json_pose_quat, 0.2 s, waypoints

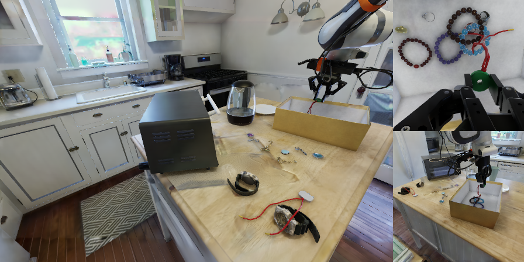R 506 -403 149, 10 -12 -99, 99 -2 10, 27. Camera 302 467 382, 71 -53 -47, -63 -78 -6
{"arm": {"position": [0.506, -0.403, 0.149], "rotation": [0.078, 0.715, 0.695, -0.008], "gripper": 0.027}}

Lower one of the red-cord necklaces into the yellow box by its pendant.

{"arm": {"position": [0.484, -0.401, 0.118], "rotation": [0.081, 0.709, 0.701, 0.007], "gripper": 0.000}}
